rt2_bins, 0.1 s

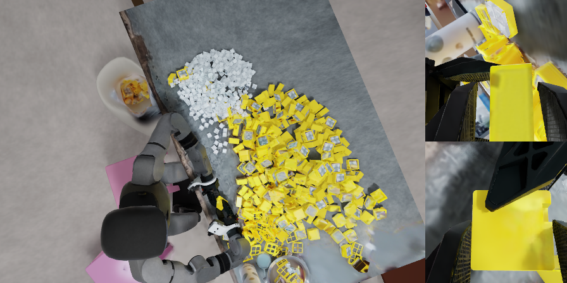R 225 -3 86, -38 76 -53, 49 65 58, 40. L 206 10 77, 32 -86 -41, 29 50 -82, 32. Camera 197 158 1062, 0 9 -100, 100 1 0

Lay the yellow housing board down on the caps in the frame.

0 128 128 128 128 128 128 150 128 128 128 128 128 128 148
